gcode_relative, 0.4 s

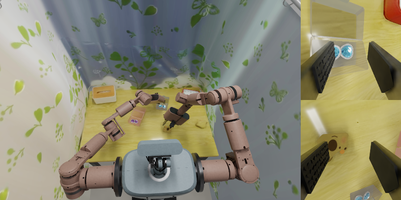R 393 -114 98, -2 37 -93, 29 89 35, 52. L 611 -90 72, 27 -53 -80, -23 -85 48, 42. Camera -145 39 1278, 55 -3 -84, -5 -100 0

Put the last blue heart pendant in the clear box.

T2 G91 G1 X0.5 Y32.5 Z53.9 A0.0 B0.5 C-0.6 S70.3
